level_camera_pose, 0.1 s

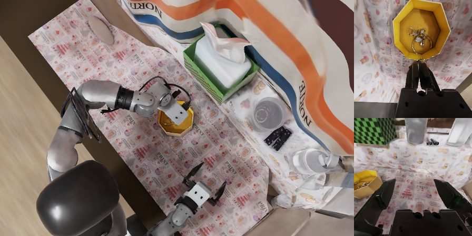R 110 950 3, 63 28 73, 76 0 -65, 82. L -36 989 228, 7 100 2, -69 6 -72, 3. Camera 1072, 0 98 19, 100 0 0
R528737251563528573576500435082 L491747307507600502431506428003

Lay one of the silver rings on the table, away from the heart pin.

L487747307506600501429505430000
